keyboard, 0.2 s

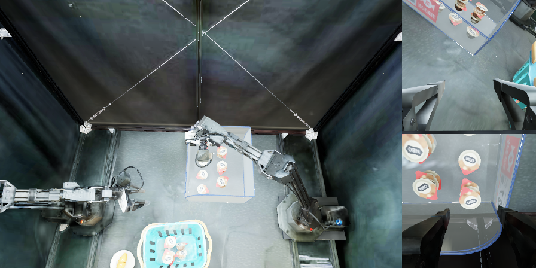R 26 1081 502, 1 100 5, -100 1 2, 61. L -220 1123 276, 84 53 13, 40 -43 -81, 62. Camera 1238, 1 89 46, 100 -1 0

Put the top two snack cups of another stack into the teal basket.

R> d4 f34 w23 i1
